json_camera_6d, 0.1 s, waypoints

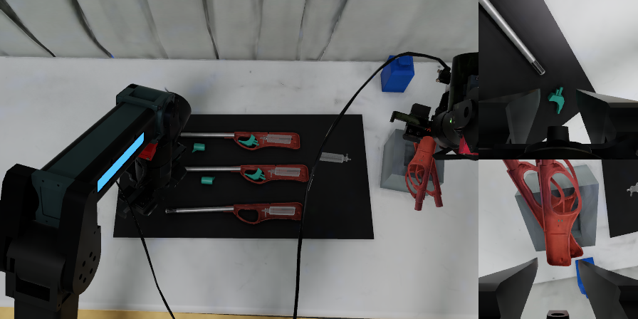R 331 -39 777, 14 5 99, -94 -31 15, 46. L -154 80 831, -14 61 78, -53 62 -58, 41. Camera 853, -2 -37 -93
{"right": {"position": [0.331, -0.039, 0.777], "rotation": [-0.309, 0.951, 0.000, -0.941, -0.306, 0.148], "gripper": 0.046}, "left": {"position": [-0.154, 0.080, 0.831], "rotation": [0.838, 0.490, -0.238, -0.528, 0.622, -0.579], "gripper": 0.041}}

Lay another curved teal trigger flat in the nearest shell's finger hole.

{"right": {"position": [0.332, -0.040, 0.777], "rotation": [-0.311, 0.950, 0.002, -0.940, -0.308, 0.147], "gripper": 0.047}, "left": {"position": [-0.187, 0.074, 0.842], "rotation": [0.553, 0.633, -0.542, -0.818, 0.538, -0.206], "gripper": 0.041}}
